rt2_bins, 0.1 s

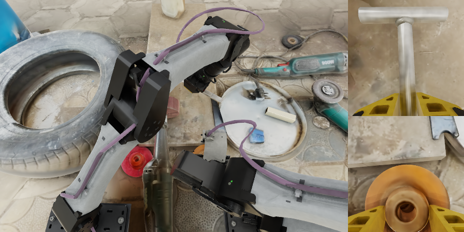R 155 -86 82, 55 0 -84, -1 -100 0, 42. L 400 -43 118, 29 32 -90, 84 -54 8, 16. Camera 2 -1 625, 48 2 -88, 2 -100 -1

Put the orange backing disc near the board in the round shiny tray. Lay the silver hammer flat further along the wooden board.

0 128 128 128 128 128 128 170 128 128 128 128 128 128 252
